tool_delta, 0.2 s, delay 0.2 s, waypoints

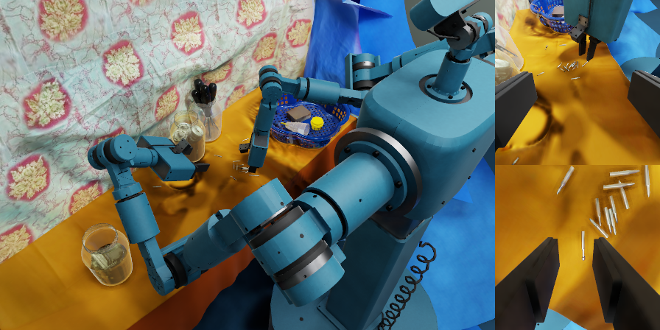R 15 966 921, -17 99 1, 10 1 99, 25. L -144 811 801, 60 58 55, 64 6 -76, 72. Camera 1022, 0 72 69, 100 0 0

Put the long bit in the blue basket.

R500504506500500502488 L500500500500500500501
